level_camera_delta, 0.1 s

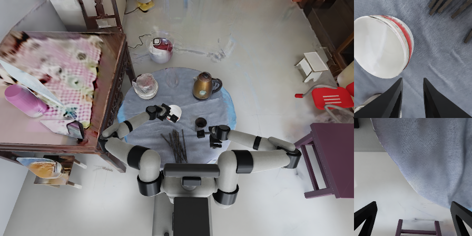R 226 1084 428, -2 100 -5, 2 5 100, 89. L -76 1120 624, 13 97 22, -54 25 -81, 24. Camera 1279, 0 88 48, 100 0 0

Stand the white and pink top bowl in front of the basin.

R500500500500500500499 L506505504501502499499
